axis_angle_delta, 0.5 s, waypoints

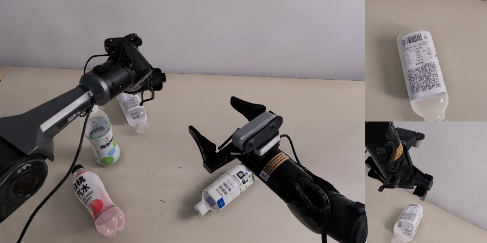R 331 -67 271, 75 66 -3, 66 -74 9, 98. L 502 144 180, 58 23 -78, 26 -96 -9, 99. Camera -2 -27 677, 62 4 -79, 7 -100 0

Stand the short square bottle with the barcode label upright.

right position: -3.9 -15.3 6.0; rotation: -0.04 -0.17 -0.98 24.5; gripper: 9.9
left position: -1.1 -1.7 -7.6; rotation: -0.19 0.16 0.97 13.4
